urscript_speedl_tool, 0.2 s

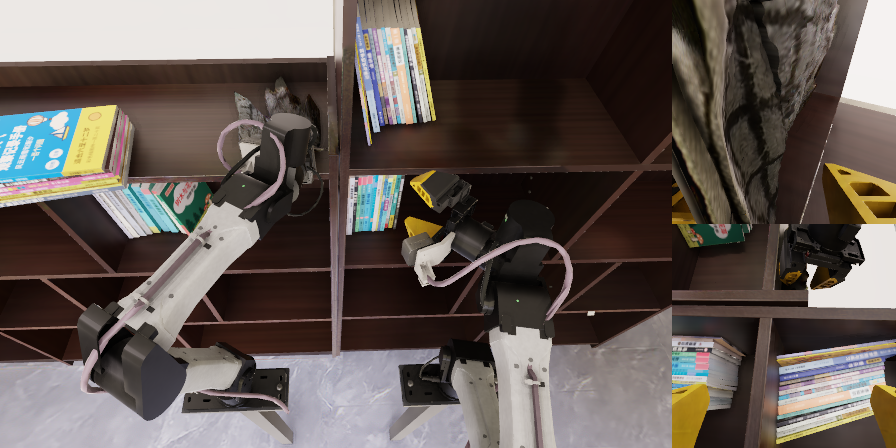R 130 515 388, -71 9 69, -5 -100 8, 94. L -68 511 537, 8 37 92, -8 -92 38, 38. Camera 549, 0 83 56, 100 0 0

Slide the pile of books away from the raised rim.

speedl(in_tool([0.000, 0.000, 0.000, 0.00, 0.00, 0.00]), a=5) # right
rq_move(0) # right
speedl(in_tool([0.003, 0.002, -0.002, -0.01, -0.01, 0.00]), a=5) # left
rq_move(149) # left
